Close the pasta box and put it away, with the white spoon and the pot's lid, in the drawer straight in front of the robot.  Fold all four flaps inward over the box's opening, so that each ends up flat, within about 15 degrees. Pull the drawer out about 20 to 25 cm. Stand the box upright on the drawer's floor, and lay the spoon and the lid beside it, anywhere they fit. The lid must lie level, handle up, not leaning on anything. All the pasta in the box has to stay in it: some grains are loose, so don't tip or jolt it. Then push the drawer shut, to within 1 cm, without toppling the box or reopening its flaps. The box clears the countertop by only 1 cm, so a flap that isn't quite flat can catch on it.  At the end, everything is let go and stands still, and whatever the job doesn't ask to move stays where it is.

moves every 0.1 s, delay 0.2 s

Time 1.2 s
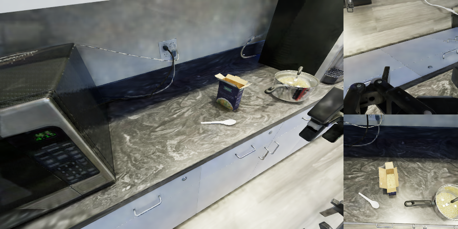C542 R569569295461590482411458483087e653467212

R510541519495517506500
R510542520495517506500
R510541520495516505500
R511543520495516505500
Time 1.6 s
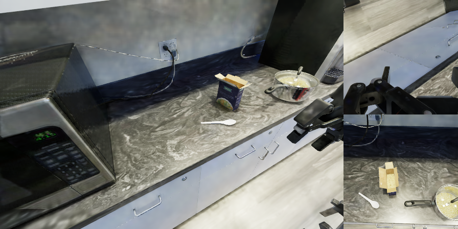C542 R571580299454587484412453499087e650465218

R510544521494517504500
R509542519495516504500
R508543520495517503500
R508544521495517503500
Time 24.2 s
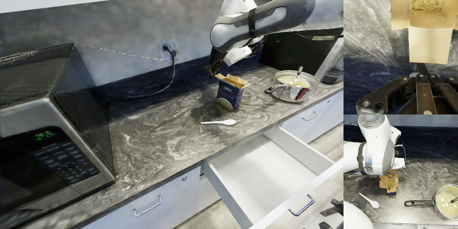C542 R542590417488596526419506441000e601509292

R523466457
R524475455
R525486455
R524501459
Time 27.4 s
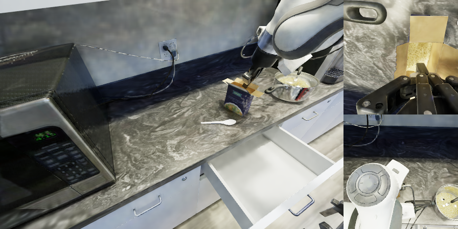C542 R567581380488596526420506440000e619474264

R483517519
R489521513
R494494506
R497464504
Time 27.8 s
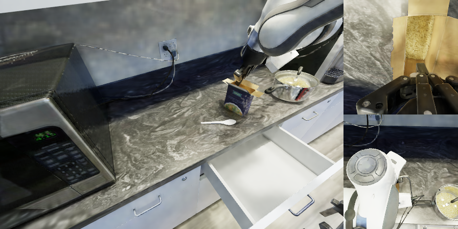C542 R562584386488596526420506440000e615477268

R498460501
R501467498
R504482495
R506493494
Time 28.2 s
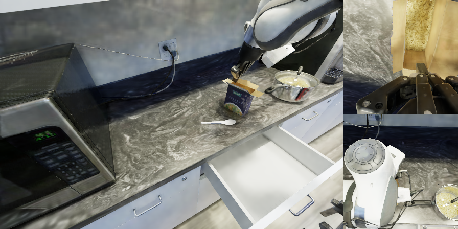C542 R560577388487596526420506440000e615478269

R506498495
R506498495
R506498495
R505498495
R505498495
R505498495
R505498495
R505498495
R505498495
R505498495
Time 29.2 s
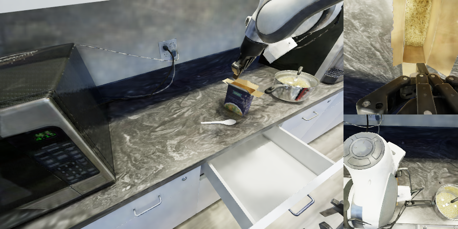C542 R560576388487596526420505440000e615477268

R504498495
R503498496
R501499497
hold
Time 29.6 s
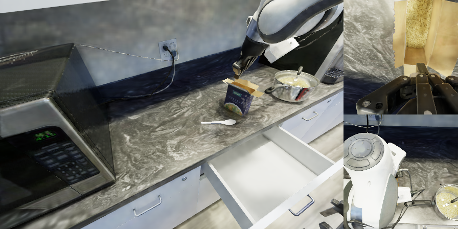C542 R561576387488596526419506441000e616477267

hold
hold
hold
hold
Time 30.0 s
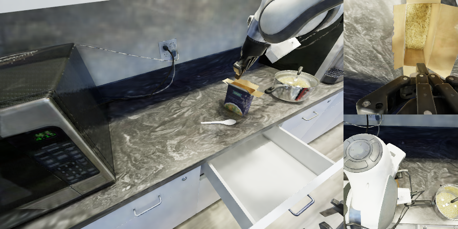C542 R562575386488596526419506441000e616476266

R508501490501500503500
R517502478503500505500
R520502473503499505500
R525501465504499507500
R527499461504498508500
R525499464504498508500
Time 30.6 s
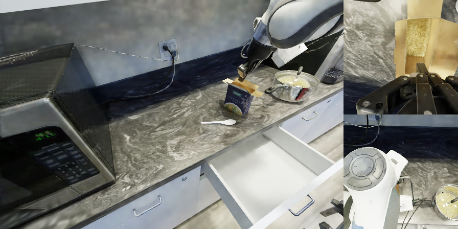C542 R566577381486595528419506442000e620473262

R527499462504498508500
R528498462504498508500
R525498466504498508500
R527497466505499508500
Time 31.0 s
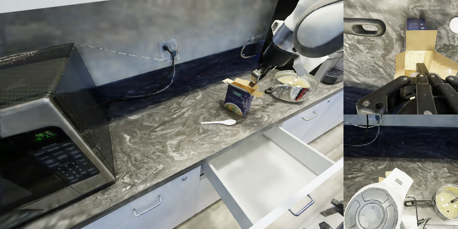C542 R573578372481593531419503442000e626469255

R529497465505499508500
R527497469505499507500
R522507476504499505500
R516517483504499504500
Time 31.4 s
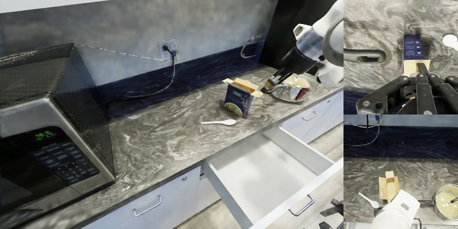C542 R581580360475591533419499441000e634466246

R508526495503499502500
R501531504
R491523520
R483515534
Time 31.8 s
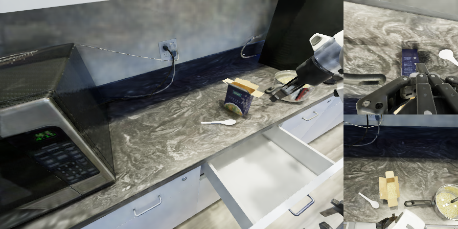C542 R585586354471590534419497441000e635465244

R482498538
R483485539
R485476536
R487471532
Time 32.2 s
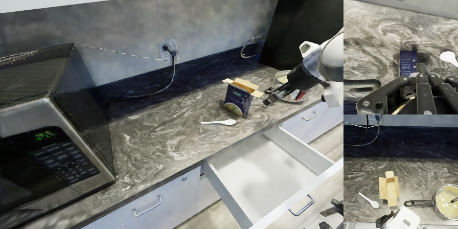C542 R580588359472589535420498440000e631466248

R484477534
R480483537
R478495538
R478505540
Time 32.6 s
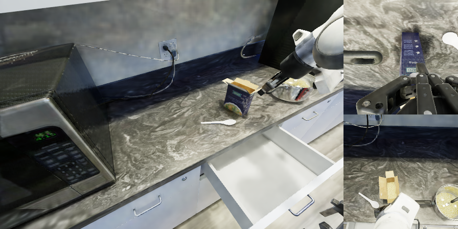C542 R576580365471589536420498440000e630467250

R483515533
R487521526
R488494522
R487465522
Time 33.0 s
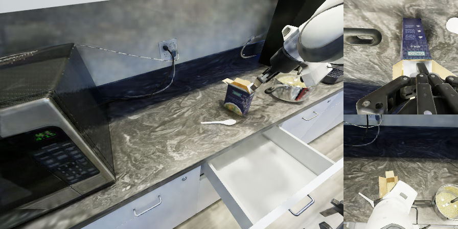C542 R572582371472589535420499440000e626468254

R482461523499503494500
R479465524498505487500
R475476524498507481500
R472485525498508478500
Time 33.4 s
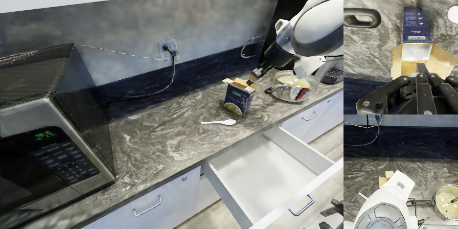C542 R569575375476590535419501441000e624469255

R471494530498508476500
R470500534498509475500
R470505537499509475500
R469507538500509474500
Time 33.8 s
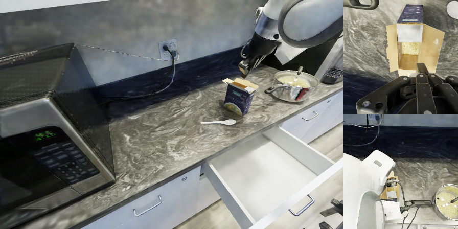C542 R562569377497594533418516446000e618471257

R469510537501508475500
R470512535501506478500
R473512531501505481500
R480510525501503487500
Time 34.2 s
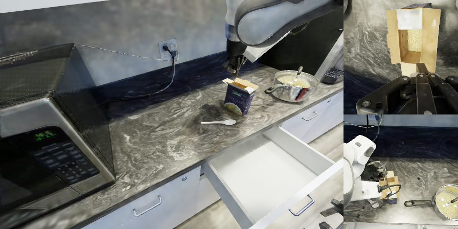C542 R556569382522593530419535452000e604480264

R483509522501503489500
R485508518501502490500
R486508516500502491500
R485510514500501491500
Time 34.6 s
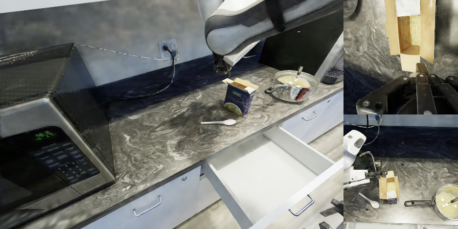C542 R551571387536588530423546456000e594490269

R484511513500501492500
R485512513500501492500
R486512512500501493500
R488511511500501495500
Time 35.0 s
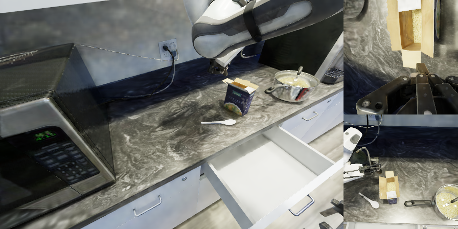C542 R549572389544585529426553458000e589498273

R490511509500500496500
R493510508
R494509506
R495509505
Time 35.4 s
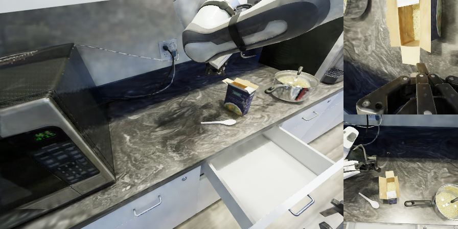C542 R547572390548583529428556459000e586502275

R495509504
R496510504
R496511504
R496510504
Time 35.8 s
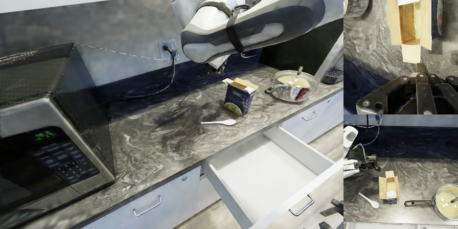C542 R547572391549582530428557460000e585504275

R496509504
R497507503
R497506503
R497506503
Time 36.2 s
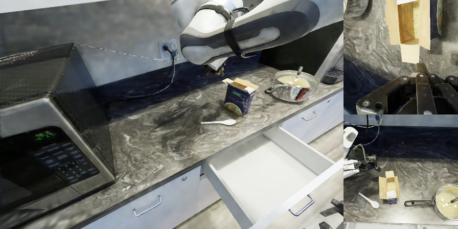C542 R546573391549582530429557460000e585505276

R497507503
R497507503
R497507502
R497507502
R497507502
R497507502
R497507502
R497507502
R498506502
R498504500
R498502499
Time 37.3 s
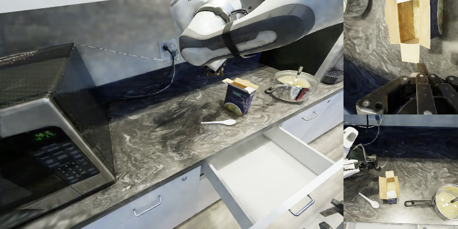C542 R546574392550582530429558460000e585506276

R498500498
R497500498
R498500498
R498500498
R498500498
R498515499
R498529500
R501541503
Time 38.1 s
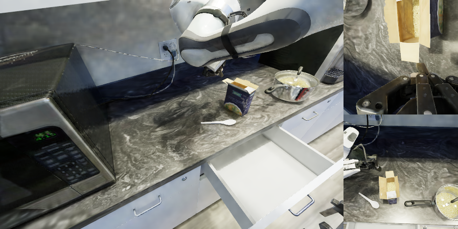C542 R546574392550582530429558460000e584508277

R504548506
R510539510500500503500
R514528511500500504500
R512511508500500504500
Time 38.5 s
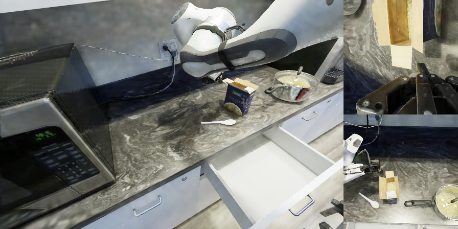C542 R548586394551581529431559458000e584511279

R508499504500500504500
R503490500499500504500
R501484497499499503500
R501477495496499507500
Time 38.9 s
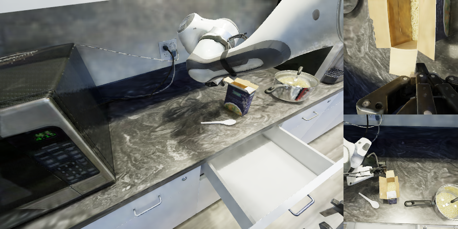C542 R552589398551581529430558459000e585512281

R503472493493500511500
R508471489488499517500
R512472484485498522500
R517480478484496525500
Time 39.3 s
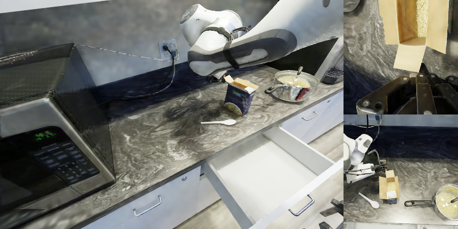C542 R552584399546585527427553457000e588508281

R520487470484494526500
R517499467486493527500
R514508464487492527500
R509514466489493526500
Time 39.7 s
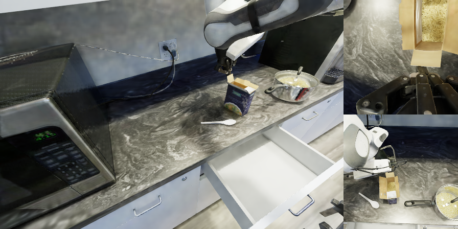C542 R559578398525596515419529449000e597499282

R506516470491493525500
R503515475494496519500
R501514478497497512500
R498488480498499507500
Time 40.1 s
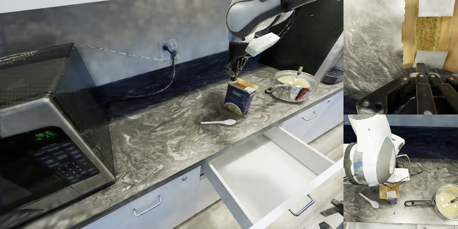C542 R562583394503600506419506442000e605492281

R497465481498499504500
R497465483498499504500
R498470486499500503500
R499483488499500503500
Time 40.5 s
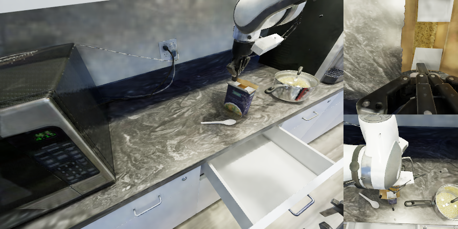C542 R562578392499600505419502441000e608489280

R499494489
R499499489
R499499490
R499499490
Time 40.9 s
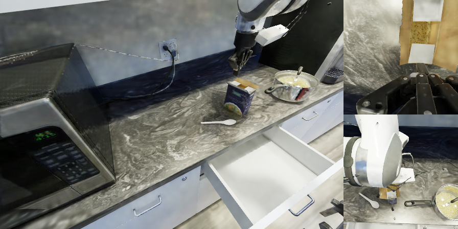C542 R561575391498600505419501441000e609487279

R499499490
R500499490
R500499490
R500499490
R499499491
R499499491
R499498491
R500498491
R500498491
R500498491
R500498491
R500498491
R500498492
R500498493
R500498496
R499499498
hold
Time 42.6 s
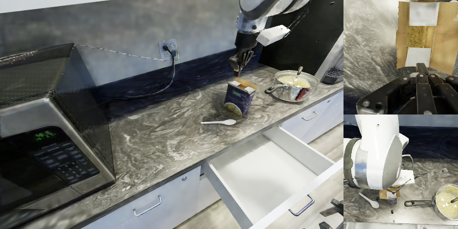C542 R562574389497600504419500441000e610486278

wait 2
R514500500
R529500501
R533499502
R541498503
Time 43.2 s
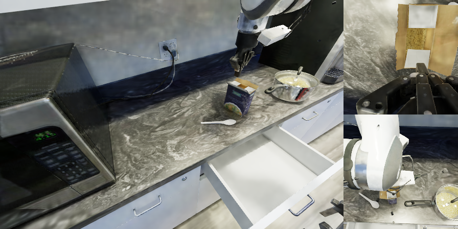C542 R563574388497600503420499441000e611485277

R544498503502502500500
R537499502
R528513504
R519527506
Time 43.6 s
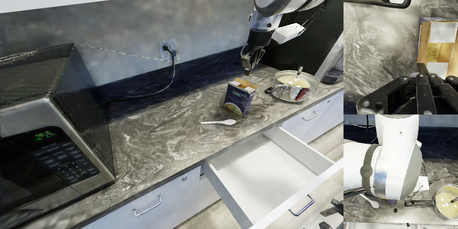C542 R576574389497600503419499442000e615483276

R508535505
R501537503
R489527499
R479516495
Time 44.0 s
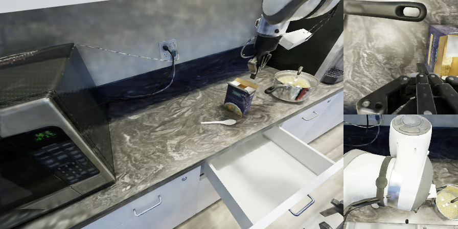C542 R580581388497600503418499442000e616482275

R477503495
R479494497
R484489498
R488487498
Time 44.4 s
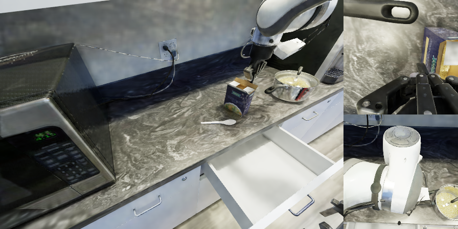C542 R576585386497600503420499441000e615482275

R487489496
R485494493
R487500492
R490504493
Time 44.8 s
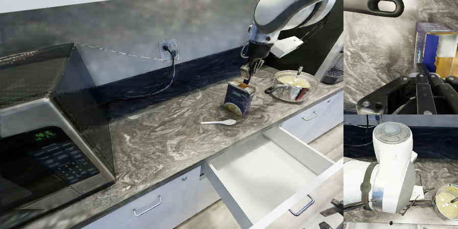C542 R571582384495600504420499441000e614481274

R496510497
R501514501
R496490500
R490467495
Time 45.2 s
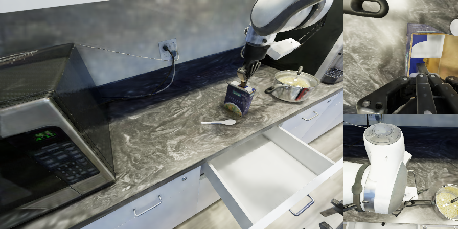C542 R568583382495600503420498440000e613481273

R478464487
R470464481
R474475483501501497500
R474484483501501497500
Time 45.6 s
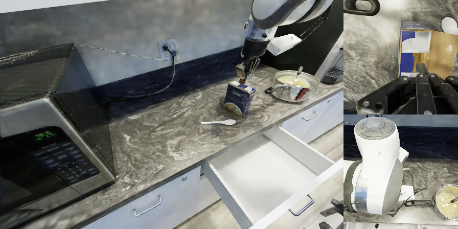C542 R562575378494600503419497441000e614479270

R474488483501502496500
R480492487501502496500
R486508490501502496500
R492524495501502496500
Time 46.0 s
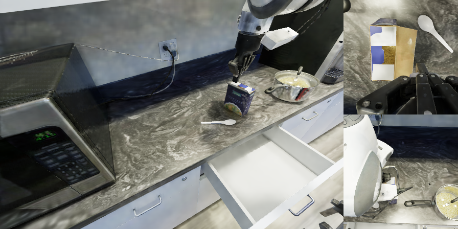C542 R553571372493600503420496440000e613477267

R498528499502503496500
R503535506503503496500
R506538511503502496500
R514529518503502497500
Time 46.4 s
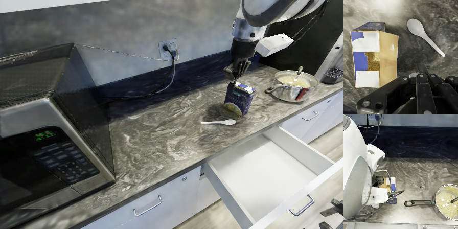C542 R550577367494600501420496441000e612478267

R521518525503502497500
R525503528503501498500
R526492528503500498500
R524485527503500498500
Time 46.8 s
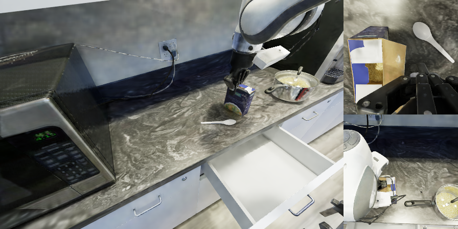C542 R554584369495600502419497442000e611479268

R522482525503500498500
R525486525
R529491525
R527503523
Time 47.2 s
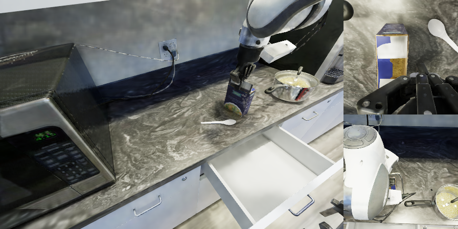C542 R560580375494600504418498442000e613479269

R524512520
R514519515
R506523512
R495497516
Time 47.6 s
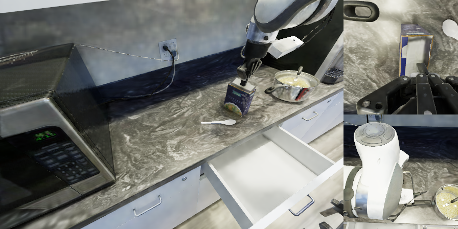C542 R567581379495600504418498442000e615479271

R487470521
R487464521500500498540
R489467518498500497540
R492476515497500496540
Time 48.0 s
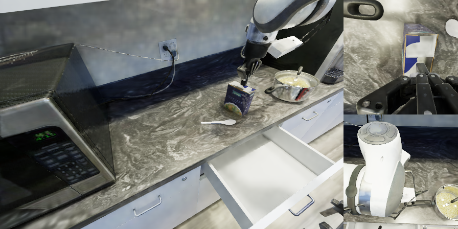C542 R566579380495600504419498442001e614480271

R494484515497501495540
R496493515498501495540
R497500515499502496540
R499504514500502496532
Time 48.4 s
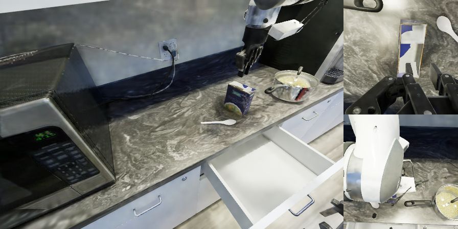C542 R564569381496600501420497441035e614480272

R500504513500502496522
R501503512500502497513
R501502512500502497500
R502502512501502497500
